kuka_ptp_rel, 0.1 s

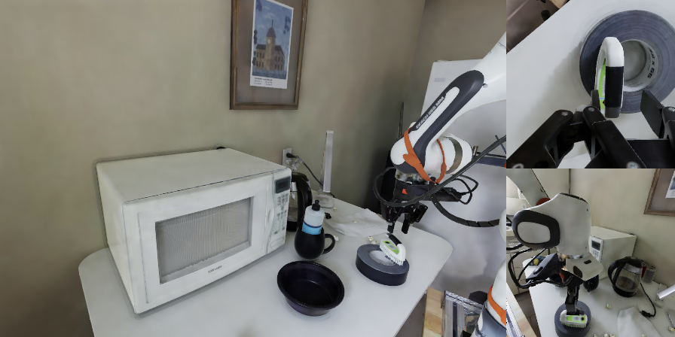R joints -26 -10 -29 -160 -8 153 0, 232 -303 148, 2 0 -100, 75 66 2, 45. Camera 173 548 544, 59 -76 -28, -78 -62 4

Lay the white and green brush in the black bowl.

PTP_REL {A1 0.18, A2 1.18, A3 0.10, A4 -0.04, A5 1.05, A6 1.18, A7 -0.52}
GRIP(45.6)
